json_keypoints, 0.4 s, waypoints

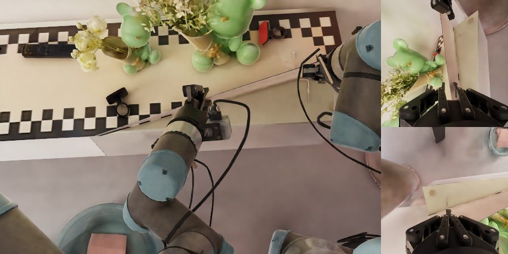R 419 -441 103, 26 -13 -96, 44 90 0, 0. L 491 -184 73, 59 -51 -63, -70 6 -71, 26. Camera 174 -36 890, 30 -11 -95, -38 -92 -2
{"right": {"points": [387.9, -426.0, 217.3, 415.0, -450.2, 102.5, 423.9, -432.3, 102.6]}, "left": {"points": [420.2, -122.7, 148.2, 474.2, -182.9, 56.5, 506.9, -185.7, 89.4]}}

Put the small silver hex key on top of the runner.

{"right": {"points": [377.8, -417.0, 145.7, 405.2, -441.2, 31.0, 414.1, -423.2, 31.0]}, "left": {"points": [420.2, -122.2, 147.7, 474.3, -182.9, 56.5, 506.8, -185.4, 89.1]}}
